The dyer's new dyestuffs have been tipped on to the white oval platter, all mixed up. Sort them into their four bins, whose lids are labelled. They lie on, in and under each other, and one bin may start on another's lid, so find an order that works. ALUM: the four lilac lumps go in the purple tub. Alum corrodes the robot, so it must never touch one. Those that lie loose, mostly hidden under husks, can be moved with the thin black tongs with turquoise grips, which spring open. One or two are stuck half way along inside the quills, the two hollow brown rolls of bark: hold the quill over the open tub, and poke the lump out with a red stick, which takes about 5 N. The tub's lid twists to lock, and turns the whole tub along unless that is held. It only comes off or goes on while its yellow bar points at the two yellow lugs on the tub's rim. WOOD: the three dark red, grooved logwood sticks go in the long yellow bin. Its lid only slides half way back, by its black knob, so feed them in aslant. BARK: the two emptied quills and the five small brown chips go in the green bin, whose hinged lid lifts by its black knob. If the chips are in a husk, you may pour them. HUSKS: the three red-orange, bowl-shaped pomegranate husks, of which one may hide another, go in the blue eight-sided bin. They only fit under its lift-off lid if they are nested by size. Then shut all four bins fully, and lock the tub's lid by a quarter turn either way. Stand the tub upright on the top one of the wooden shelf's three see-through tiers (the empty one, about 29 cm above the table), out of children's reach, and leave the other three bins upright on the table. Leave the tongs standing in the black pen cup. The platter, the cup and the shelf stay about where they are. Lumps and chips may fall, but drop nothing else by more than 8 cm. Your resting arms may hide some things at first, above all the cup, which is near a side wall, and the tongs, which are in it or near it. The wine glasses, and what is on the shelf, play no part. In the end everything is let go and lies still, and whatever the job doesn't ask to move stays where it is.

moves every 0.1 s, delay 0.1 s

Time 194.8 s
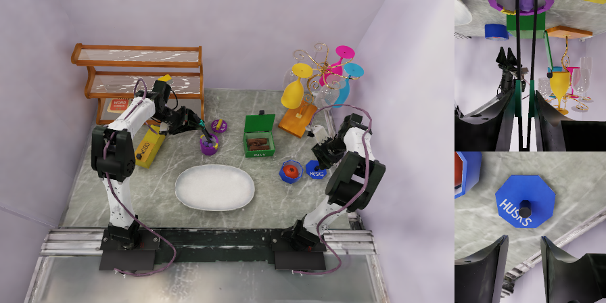C560 R609727363485597522575497566037 L485706396575566501501497600020

hold
hold
L500501501500501501509
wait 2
L500498500501500500509
L500495499
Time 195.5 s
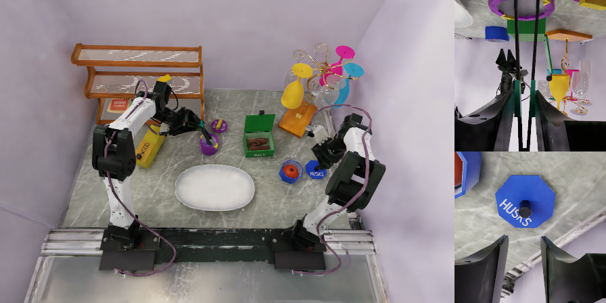C560 R609727363485597522575497566037 L485707396574567500501499600022

L500495498501501500500
L498488496500501500509
L495481493498501501500
L490468492
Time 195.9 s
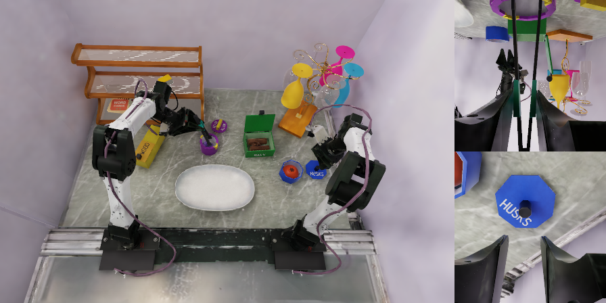C560 R609727363485597522575497566037 L484706395574567499501500600025

L484459490498500502509
L467453484496494508500
L449449481494488514500
L433445475494482518509
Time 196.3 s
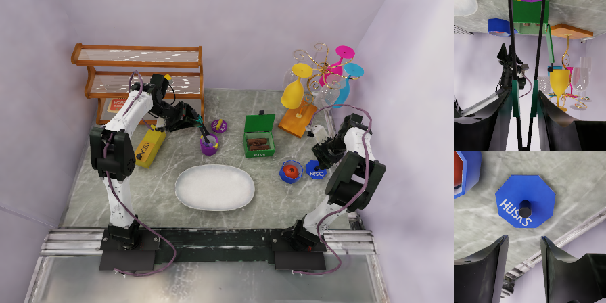C560 R609727363485597522575497566037 L481698394572570499499502600027

L425439471494478519500
L420447469496476520500
L416457469496474521500
L412472470498473522500
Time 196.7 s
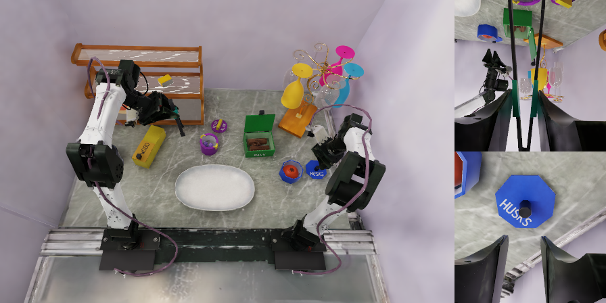C560 R609727363485597522575497566037 L458680390558580512479500598027

L410482472499471522500
L409496470498472523500
L410507468496473523500
L411521472494476523500
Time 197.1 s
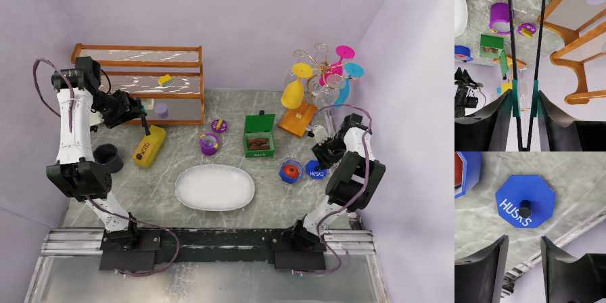C560 R609727363485597522575497566037 L430673383535590527453492588027

L412528479495479523500
L421535483493483520500
L429537485493485517500
L457527489494491510500
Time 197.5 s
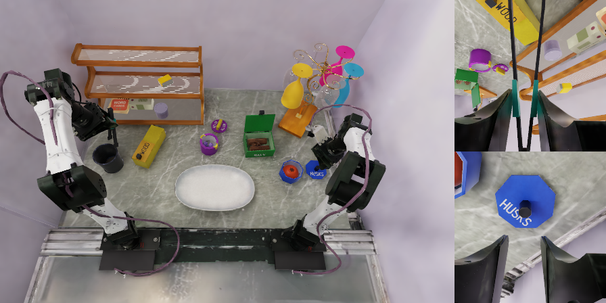C560 R609727363485597522575497566037 L405681375513596524435490575027

L480517493496495504500
L494507497
L497505497
L497505497
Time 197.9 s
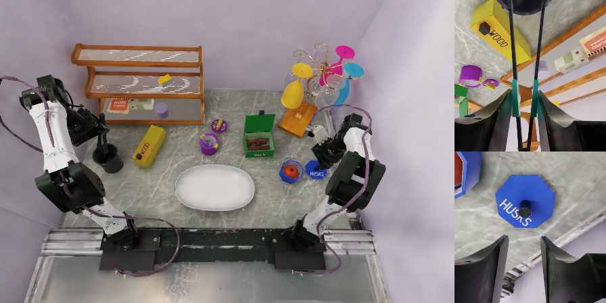C560 R609727363485597522575497566037 L398685373507598521431490571027

L498505497
L498505497
L498505497
L497503498
L497501498
L497499499
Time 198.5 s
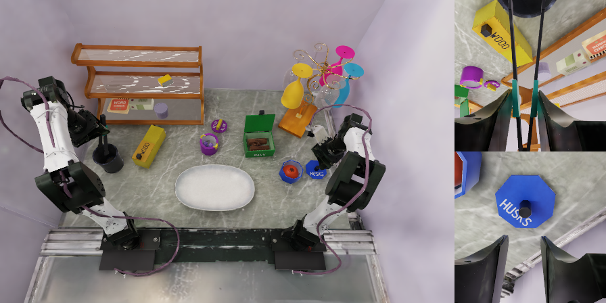C560 R609727363485597522575497566037 L398687373507598520431491572027

L498499499
L499498499
L500498499
hold
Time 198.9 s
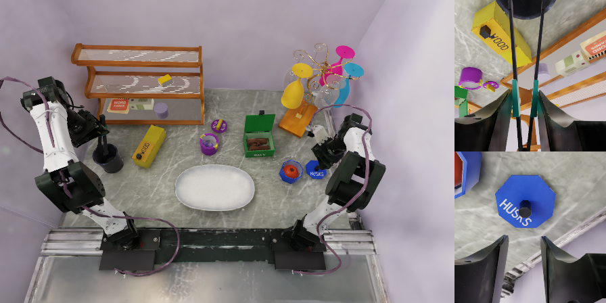C560 R609727363485597522575497566037 L397687373507598520431490571027

L500498499
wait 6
R500509505502501499500 L498503504499500501500
R500518510503501498500 L496506507499500503500
R498531510502501498500 L494521511497500502500
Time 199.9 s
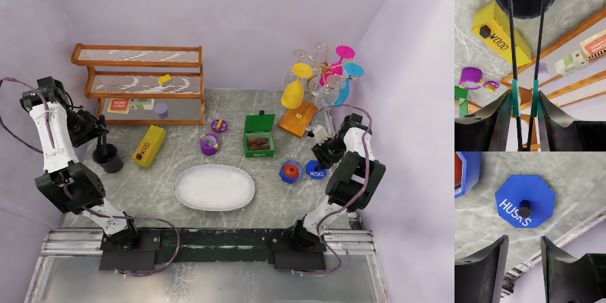C560 R610727363486597522575496566037 L397687373506598520431490571027

R495540510 L494536516496500501500
R494539507500501499500 L494548515494500499500
R495533504499501500500 L493553514494500498500
R497521504 L492550512495500498500
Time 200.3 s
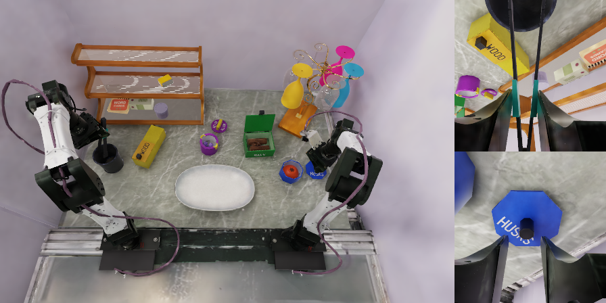C560 R607738364486597520575497567037 L395695374505598517431492572027

R499515503501501501500 L492547509497501499500
R500508502 L493543506497501499500
R501504502501501501500 L494541504497501499500
R500501502 L496534503497500498500
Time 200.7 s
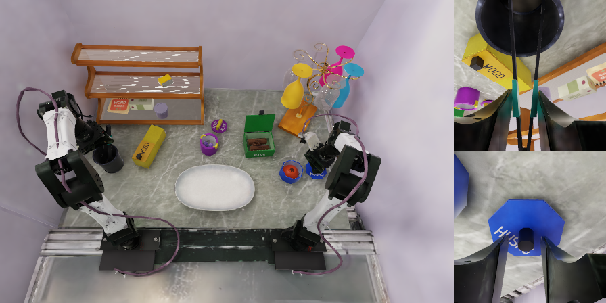C560 R607741364486597520575497566037 L394708375507599513431496572027

R500498502 L499529503
R500498502 L501522502
R500499502 L502518501
R500499502 L503512501
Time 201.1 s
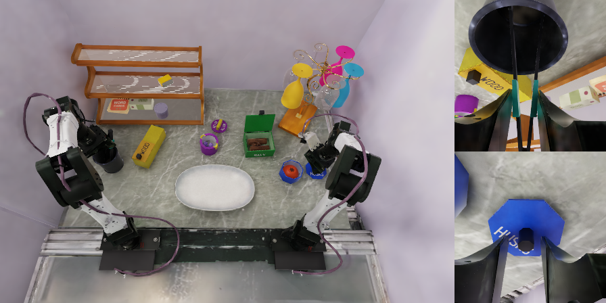C560 R607741364486597520575497566037 L394714375508599512431497572027

R500499502 L503508501498499498500
R500499502 L503504500498499498500
R500498502 L503502500497500498500
R500499502 L503502500497500498518
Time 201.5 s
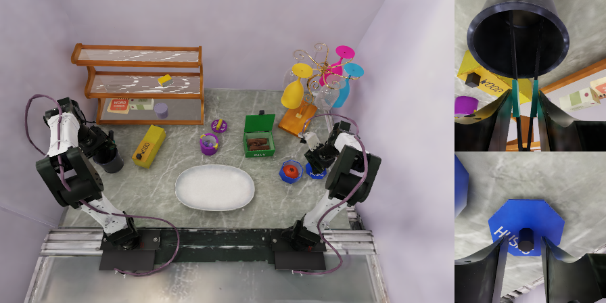C560 R607741364486597520575497566037 L394715375508599512431497572027

R500499502 L502502500498499498518
R500499502 L502502500497499498514
R500499502 L503503499497500498500
L504497496496500498500
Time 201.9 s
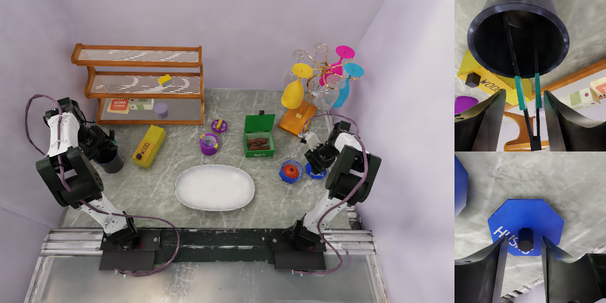C560 R608741364486597521575496566037 L394715375508599512431497572044

L505492493495500497500
L504479490494500497500
L503467489495500497500
L500463492497500498500
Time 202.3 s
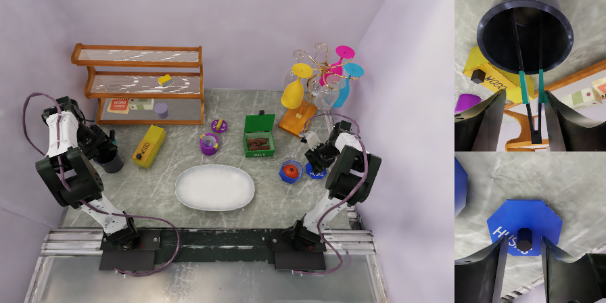C560 R607740365486597521575496566037 L394711374508599510431499573044

L499466493497500498500
L500480497498500498500
L502491501499500499500
L503501501
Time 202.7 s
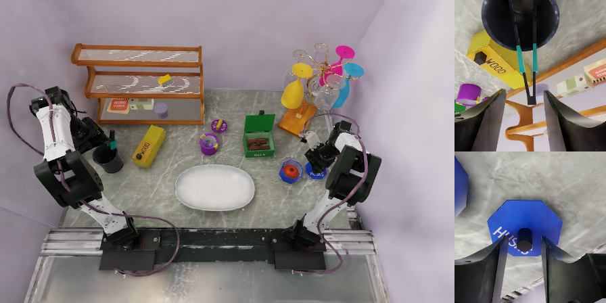C560 R607740365486597521575496566037 L393701374507599512431496572044

L503503501
L503503501
L503503501
L503503501
L503503501
L503503501
L502502501
L501502501
hold
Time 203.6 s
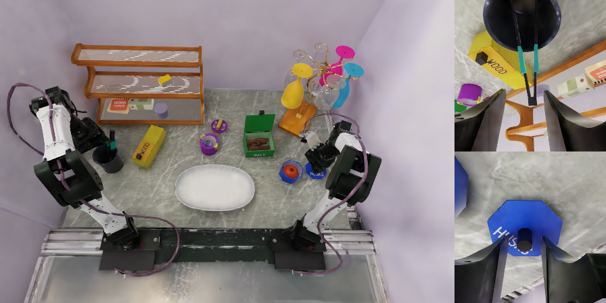C560 R607740365486597521575496566037 L393702373508599510431498572044

hold
L501498501
hold
hold
